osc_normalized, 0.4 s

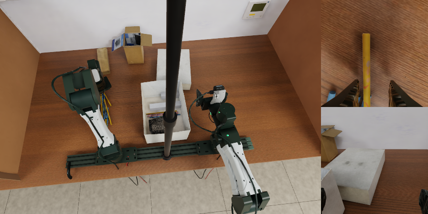R 240 -217 188, 99 12 -8, 12 -99 -5, 93. L 410 342 22, 32 14 -94, 43 -90 1, 32. Camera -190 34 890, 46 -3 -89, -9 -100 -2

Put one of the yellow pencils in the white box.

[0.000, 0.000, 0.000, 0.000, 0.000, 0.000, -1.00, 0.005, 0.001, -0.016, 0.001, 0.001, -0.004, 0.34]
